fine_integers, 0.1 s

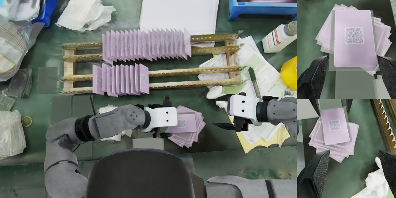R 177 -193 109, 13 70 -70, 99 -17 1, 60. L 159 -72 45, -4 -69 -73, -100 1 4, 62. Camera 105 -4 696, 19 -1 -98, -4 -100 0
17737,-19343,10916,-19185,-16238,-8203,5981,15863,-7208,4539,17727,-17597,6610,6206

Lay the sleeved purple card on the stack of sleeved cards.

17520,-19691,10722,-19325,-16120,-8063,6050,15931,-7814,4153,17575,-17697,6790,5126
